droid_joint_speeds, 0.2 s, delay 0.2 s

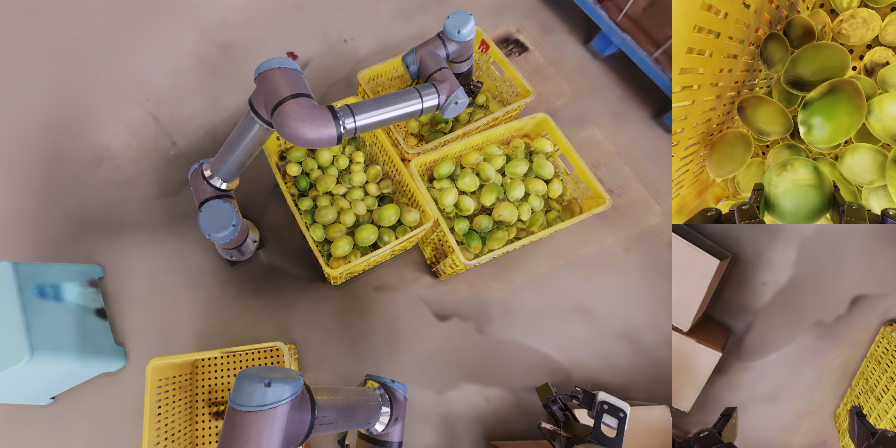R joints 45 -126 110 -93 -69 -40, 376 -440 429, 48 2 -87, 0 100 2, 88. L joints 78 -46 53 -116 -95 -36, 869 304 220, 31 -16 -94, -35 90 -27, 52. Camera 89 -85 1158, 19 27 -95, 82 -57 0

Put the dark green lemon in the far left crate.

[0.00, 0.00, 0.00, 0.00, 0.00, 0.00, 0.00, 0.00, 0.04, 0.05, -0.10, -0.01, 0.04, 0.87]
